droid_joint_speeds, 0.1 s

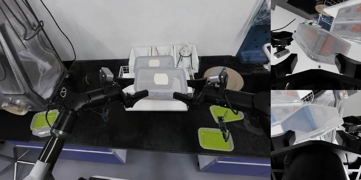R joints 9 80 -76 74 58 -59, 325 -73 396, 41 88 -22, -81 47 34, 86. L joints -10 75 -78 -68 53 52, 318 87 413, 51 -83 -22, 78 55 -30, 86. Camera 3 5 813, 59 18 -79, 12 -98 -13

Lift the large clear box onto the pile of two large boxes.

[-0.02, 0.32, -0.67, 0.11, 0.10, 0.26, 0.00, 0.17, 0.32, -0.65, -0.15, 0.22, -0.20, 0.00]
